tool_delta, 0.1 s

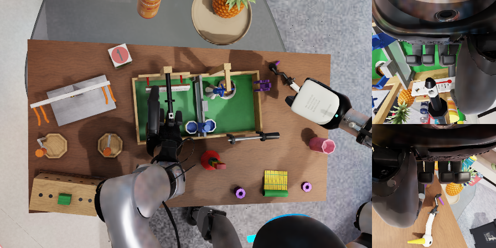R 440 771 18, 14 95 29, 90 0 -44, 13, tips -30 -83 201, -27 -111 212, -11 -72 124, 12 -75 124, 33 -86 130. L 63 763 43, -7 20 98, 0 98 -20, 27, tips 3 80 199, 4 125 207, 10 76 122, 32 81 120, 54 87 122. Camera 1016, 18 98 -5, 98 -18 0

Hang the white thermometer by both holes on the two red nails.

R500500500500500500487t500501500i500500500r500500500 L496499502499500501473t500499500i500500500
